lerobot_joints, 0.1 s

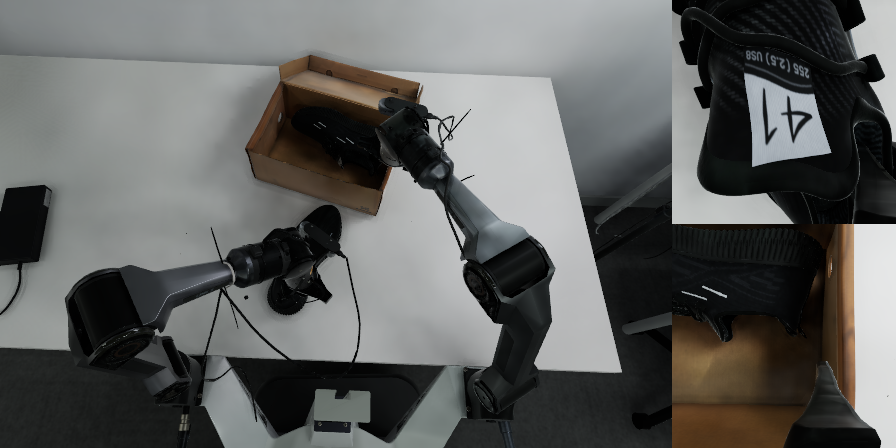R joints 33 110 -104 -17 67 52, 430 -104 168, 40 -8 -92, -26 -96 -3, 43. L joints -58 90 -56 5 54 -20, 178 70 70, 6 -3 -100, -60 -80 -1, 10. Camera -48 8 882, 41 0 -91, 4 -100 2
{"right_j1.pos": 32.7, "right_j2.pos": 110.2, "right_j3.pos": -103.6, "right_j4.pos": -16.5, "right_j5.pos": 66.8, "right_j6.pos": 51.7, "right_grip.pos": 42, "left_j1.pos": -57.9, "left_j2.pos": 89.9, "left_j3.pos": -55.5, "left_j4.pos": 4.9, "left_j5.pos": 54.4, "left_j6.pos": -19.9, "left_grip.pos": 10}

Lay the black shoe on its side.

{"right_j1.pos": 32.7, "right_j2.pos": 110.2, "right_j3.pos": -103.6, "right_j4.pos": -16.5, "right_j5.pos": 66.8, "right_j6.pos": 51.7, "right_grip.pos": 42, "left_j1.pos": -57.7, "left_j2.pos": 85.5, "left_j3.pos": -57.1, "left_j4.pos": 0.1, "left_j5.pos": 55.5, "left_j6.pos": -16.2, "left_grip.pos": 0}
